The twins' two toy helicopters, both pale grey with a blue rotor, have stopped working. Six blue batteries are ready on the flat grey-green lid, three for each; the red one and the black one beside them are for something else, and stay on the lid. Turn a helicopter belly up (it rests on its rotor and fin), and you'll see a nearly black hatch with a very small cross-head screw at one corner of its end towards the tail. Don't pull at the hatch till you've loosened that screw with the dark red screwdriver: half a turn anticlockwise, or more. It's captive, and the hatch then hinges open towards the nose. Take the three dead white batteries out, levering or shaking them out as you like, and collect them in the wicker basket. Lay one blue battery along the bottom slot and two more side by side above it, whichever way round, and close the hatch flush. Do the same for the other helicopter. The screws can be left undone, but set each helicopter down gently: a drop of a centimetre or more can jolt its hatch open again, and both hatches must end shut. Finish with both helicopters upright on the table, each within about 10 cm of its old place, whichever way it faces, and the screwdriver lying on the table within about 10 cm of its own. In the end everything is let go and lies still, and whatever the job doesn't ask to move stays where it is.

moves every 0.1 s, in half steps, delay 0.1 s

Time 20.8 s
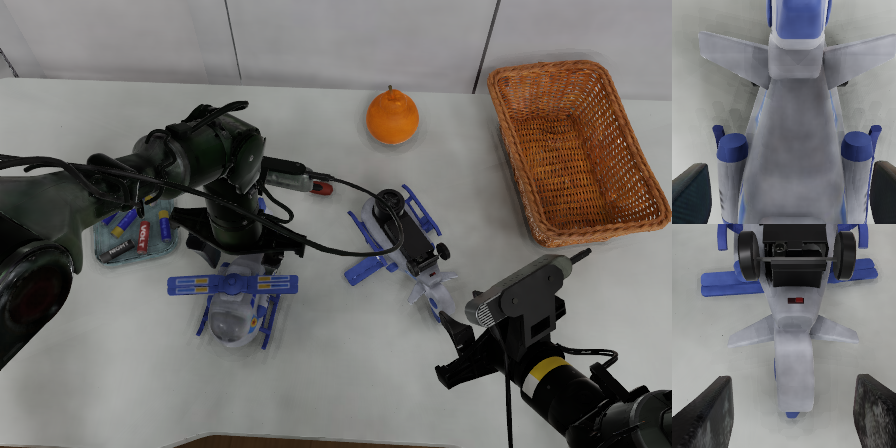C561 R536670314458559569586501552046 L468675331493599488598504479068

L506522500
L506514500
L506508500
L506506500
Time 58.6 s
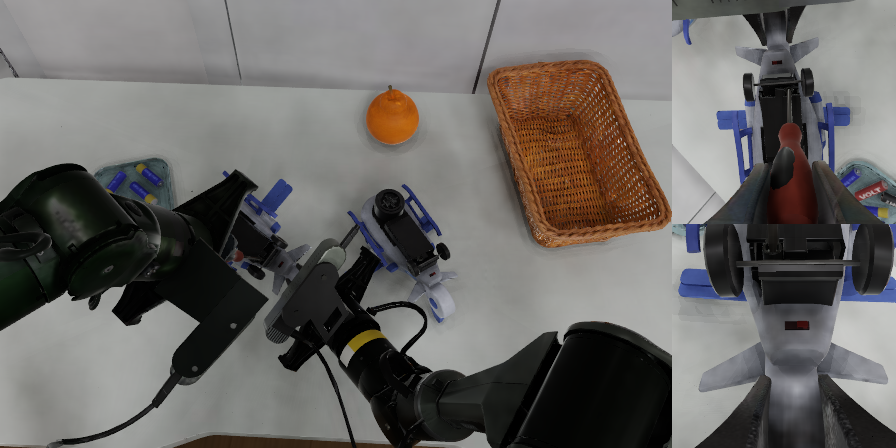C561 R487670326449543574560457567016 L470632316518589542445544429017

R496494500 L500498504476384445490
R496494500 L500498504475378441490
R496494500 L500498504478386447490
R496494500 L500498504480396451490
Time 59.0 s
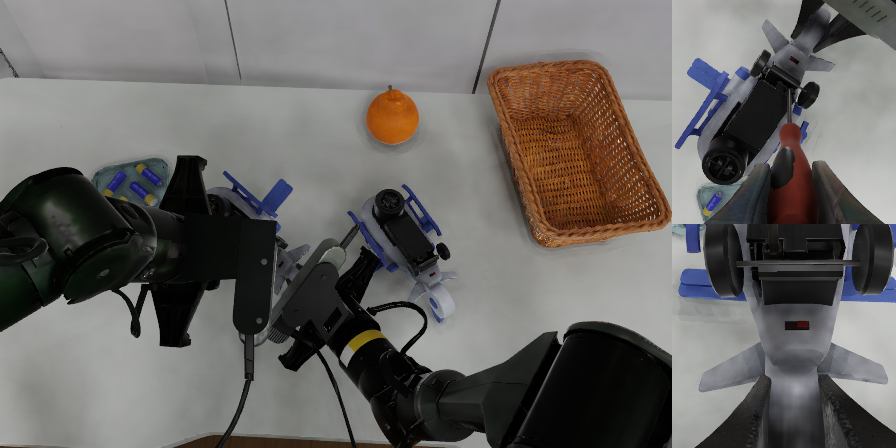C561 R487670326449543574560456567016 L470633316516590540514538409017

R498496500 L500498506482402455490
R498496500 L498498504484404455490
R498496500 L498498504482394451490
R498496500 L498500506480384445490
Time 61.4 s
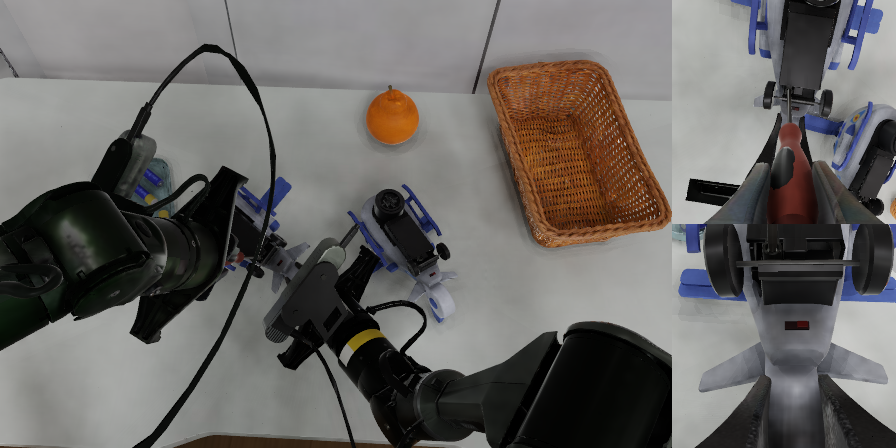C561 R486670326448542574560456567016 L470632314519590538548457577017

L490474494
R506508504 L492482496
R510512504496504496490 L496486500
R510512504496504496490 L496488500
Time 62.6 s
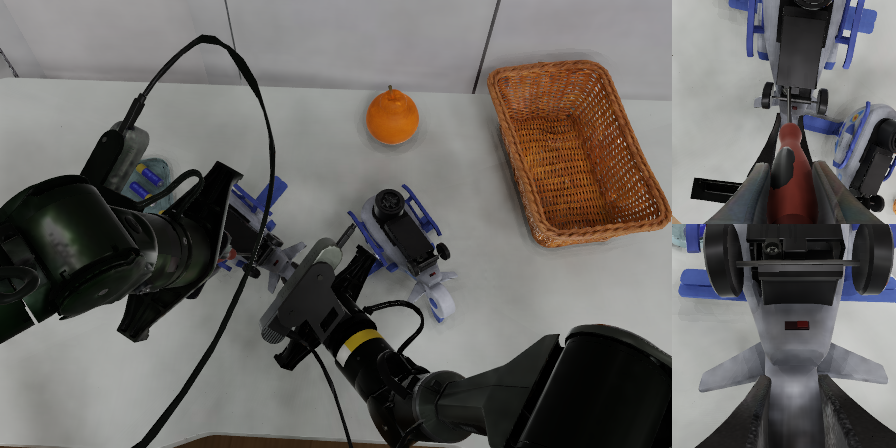C561 R485669326448542574560456567016 L469629313518590539550458576017

hold
L496482492502514506490
L491464484507528514490
L497448488513546521490
L506442496519558525490
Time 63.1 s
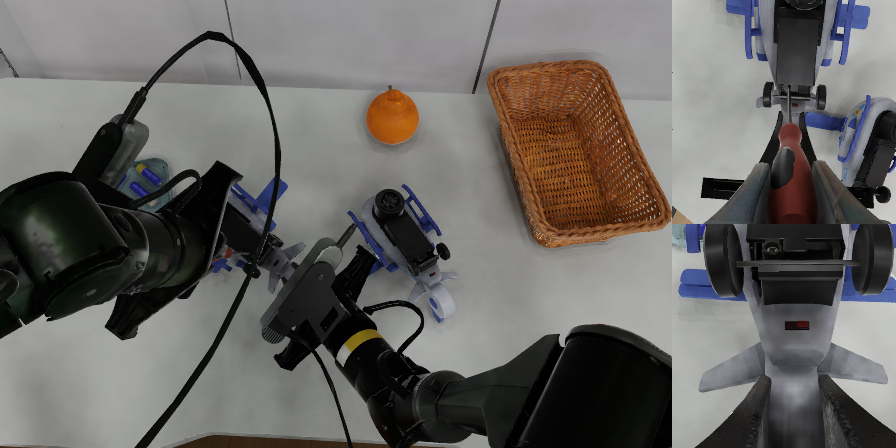C561 R485669326448542574560456567016 L469624311518590540560458568017

L514446507525564529490
L519450515527568531490
R500502496490498508490 L523456519527568531490
R498504490479498517490 L525458519527568533490
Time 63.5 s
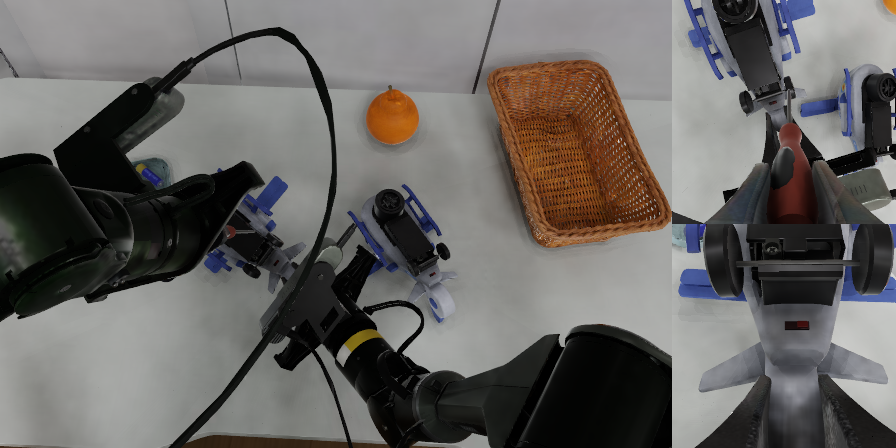C561 R485669326448542574561458567016 L471615313520587545586462535017

R495514480461496524490 L527464517528566535490
R495518470449496524490 L529470515528566535490
R495526466445496520490 L529474515526566535490
R494532464445496516490 L531476515526566537490
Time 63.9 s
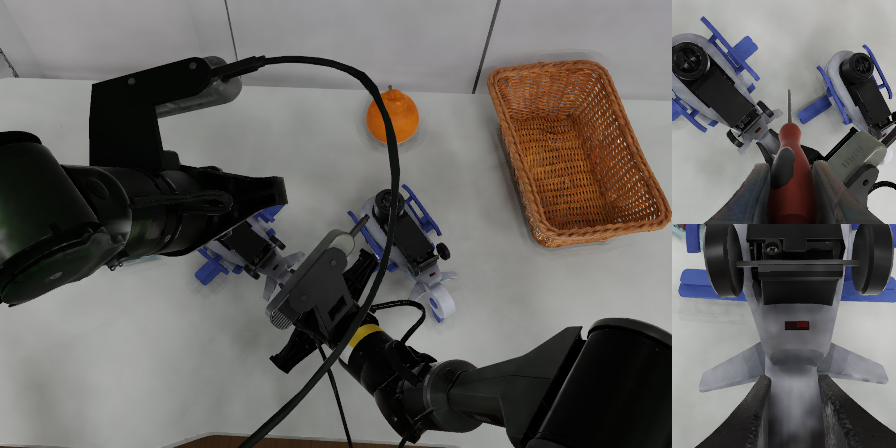C561 R484672322441551562565484574016 L474609316522584550597477496017

R495538472462496510490 L533478515526566537490
R495540480478496505490 L535480512526566535490
R494526492494496502490 L534482510528566535490
R498522498 L538484510528566535490
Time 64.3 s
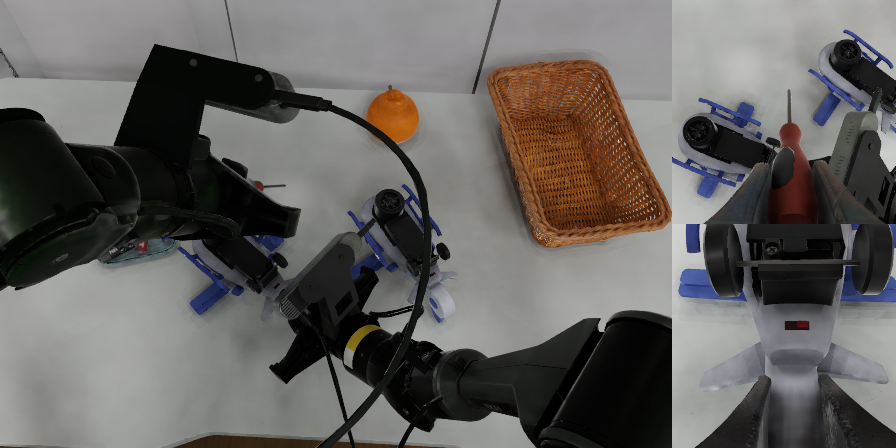C561 R484678318439560552565501576016 L477605318524582552591500459017

R498514502 L542486510527566533490
R498514502 L542488510527566533490
R500512500 L542490508527566533490
R500510500 L544492506525566533490
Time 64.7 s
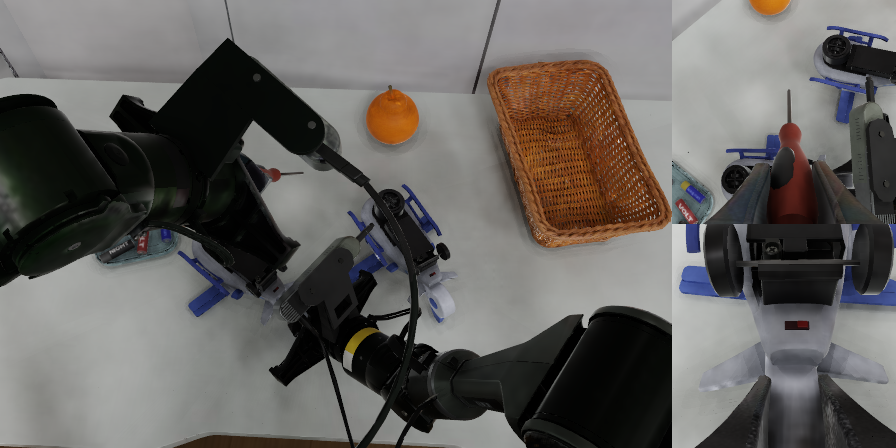C561 R483678318438558553565501576016 L482603320526579555568525431017

R502510498502498498530 L546494504525566533490
R502510498502498498530 L546496502525566533490
R502510498500498496524 L546500502525566533490
R506518494498498494505 L546500502525566531490
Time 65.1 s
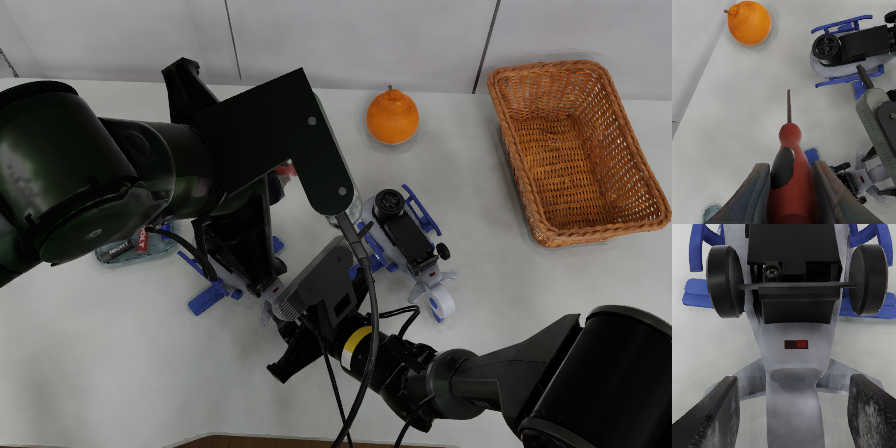C561 R482677319437556554565501576045 L487602320530578555532546417017

R508520494498498492500 L546502500525566531490
R508520494498498492500 L546504500525566531490
R525502479498500494500 L546506498527566531490
R540482464 L546508498527564529490
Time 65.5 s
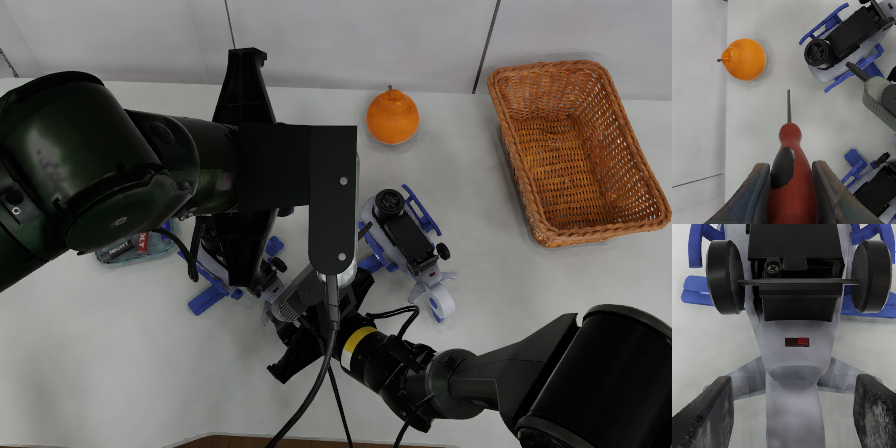C561 R483678318437557553565500576045 L492602321534577553491559420017

R570472459494504502500 L546508496527564529490
R588464462490506508500 L546508496525566529490
R617464471491516514500 L546510494525566529490
R633464476493522516500 L544512492525566529490
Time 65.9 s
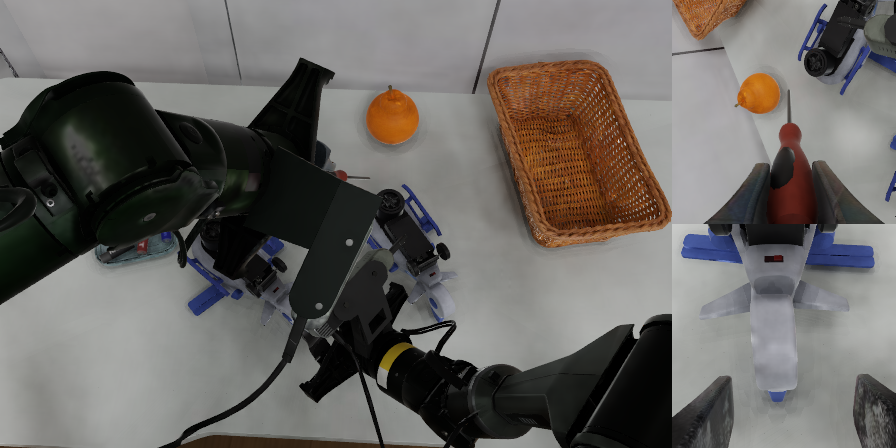C561 R497675312439560552567504574045 L497603320538577551452564440017

R643464480499528512500 L544514490527564529490
R646462486504530508500 L544514488527566529490
R640474500510532500500 L543514486525564529490
R635484514512532493500 L541514484523564527490
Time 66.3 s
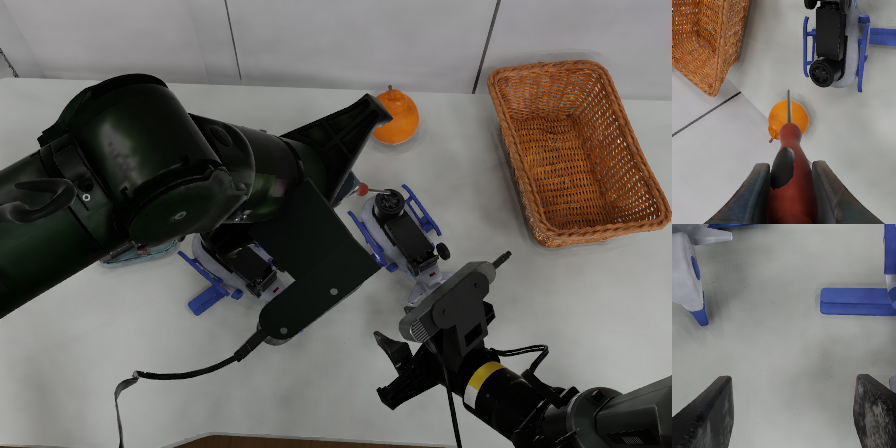C561 R521671309447559561579507561045 L502605318542578547424558472017

R603496524510524490500 L535514484519554523490
R577502529508518492500 L529516485515544519490
R543500520506510496500 L520512489509526512490
R518500507 L514510491502514504490
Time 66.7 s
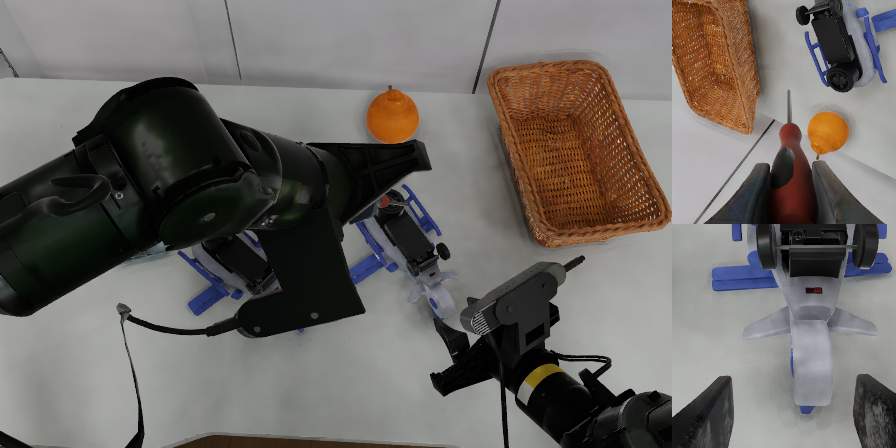C561 R536671314458558570586501551045 L506607316544578544413550499017

R506500498 L510508494
R502502496 L510506496
R502502496 L510508496
R502502496 L508508496
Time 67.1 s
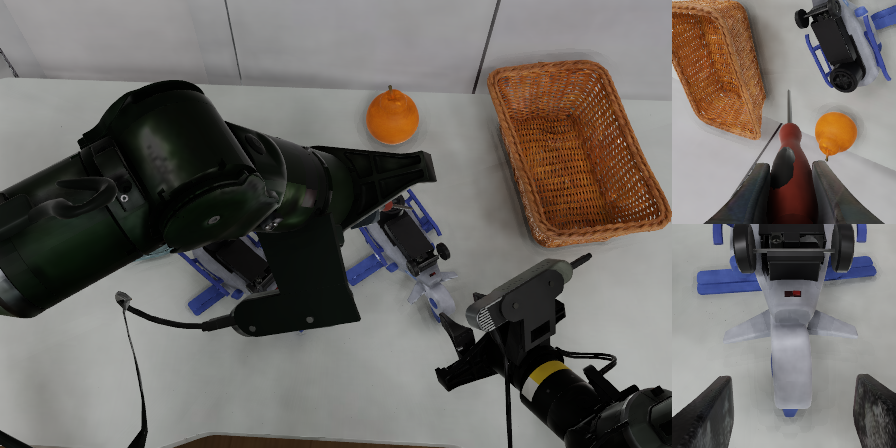C561 R536671314458558570586500551045 L506607316545578544413549502017

L508506498
L506506500
L504504502
hold
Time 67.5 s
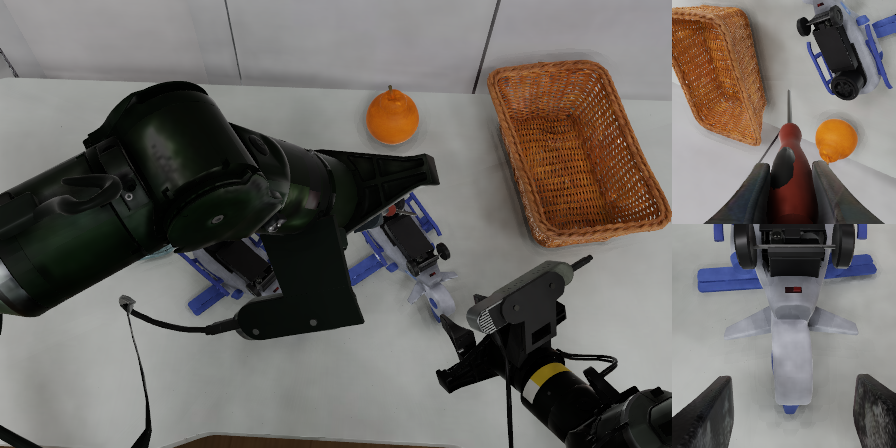C561 R536672313458558570586500551045 L507608315545579542413549501017

hold
hold
hold
hold
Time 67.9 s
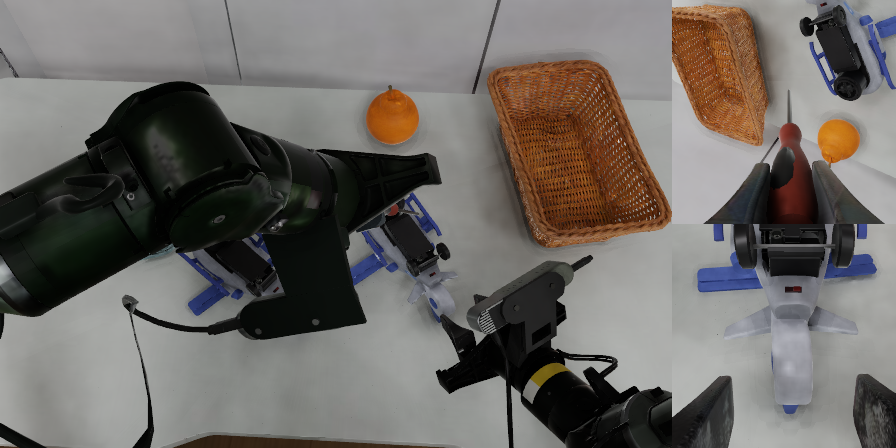C561 R536672313458558570586500551045 L507607315546578542413550501017

R491514518
R482528535
R476530545
R474524545
R478516539
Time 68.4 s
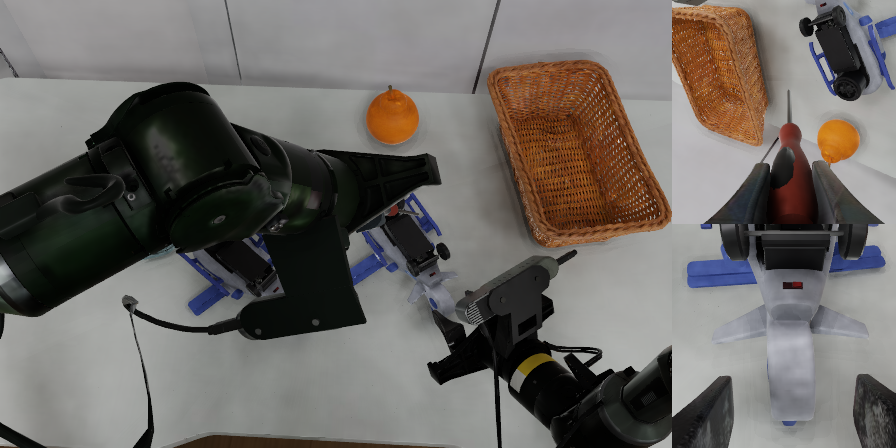C561 R534677318459559569586501551045 L507608315546578542413550501017

R481514533
R485506523
R489498515
R492494508
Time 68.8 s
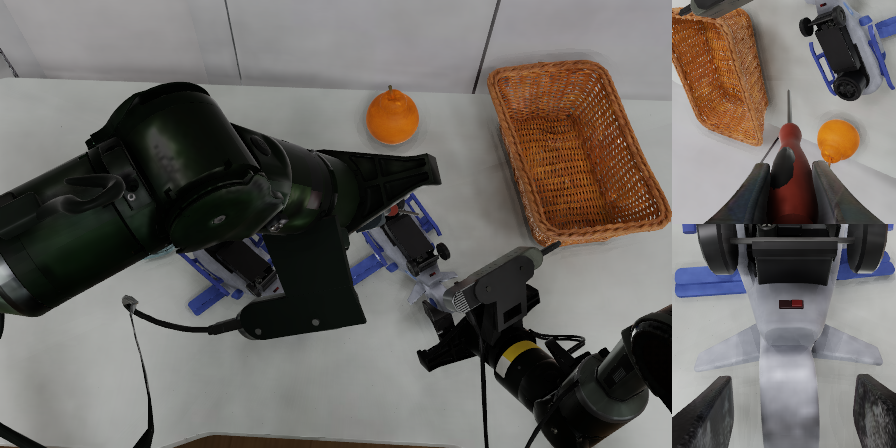C561 R532680321458559569586501551045 L507608315546578542413550501017

R494494508
R494494508
R494494508
R494496506502500500460
R498498504502500500460
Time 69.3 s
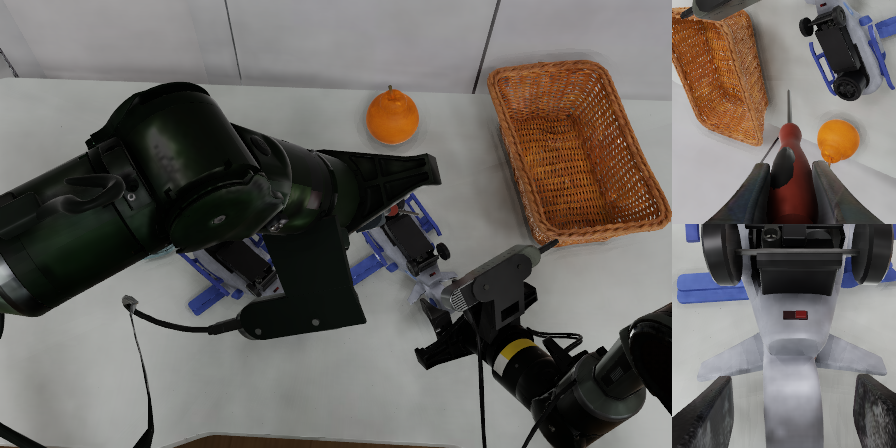C561 R532679322458558569586500552031 L507608315546578542413550501017

R500498502500500500470
R500500500500502500485
R500500500500500500485
R500500500500500500485
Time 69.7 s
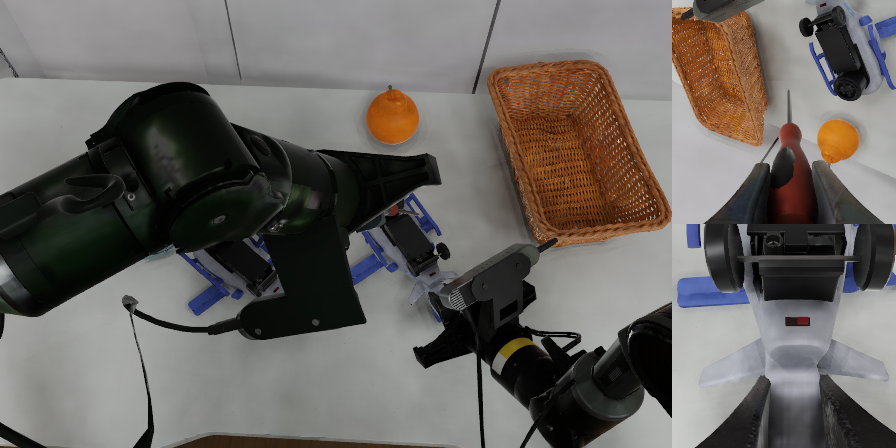C561 R531679322458558570586500551016 L507608315546578542413550501017

hold
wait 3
R498480496502498498490 L498526492492500508490
R496460494506498494490 L497552484485500515490
R491446486519490477490 L493580476477502523490
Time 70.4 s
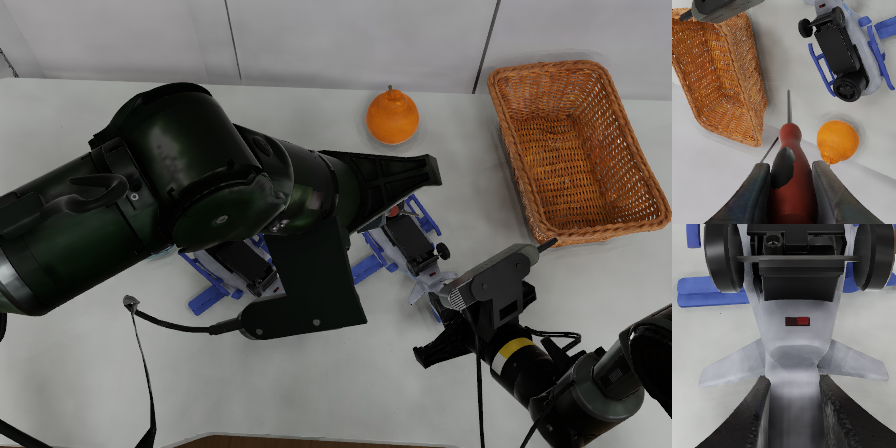C561 R531678321459560569585499552016 L507610315544580541412548500017

R487434483534484462490 L489596472473502527490
R485430483542482456490 L493582480479502519490
R487430483544484454490 L500564492488500511490
R495444488534488462490 L502536498494500504490
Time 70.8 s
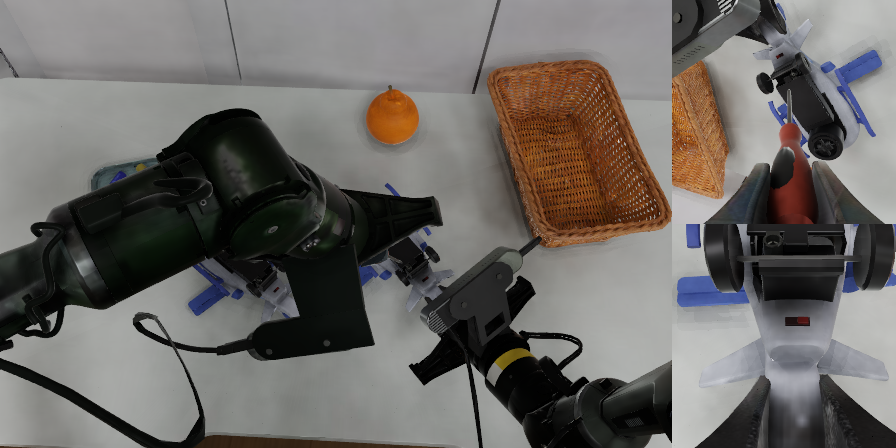C561 R529670318464556574575471559016 L507624311535589531407538496017

R500458490527492471490 L504514502
R502470498517496485490
R500478500510500496490
R500478504508502504490
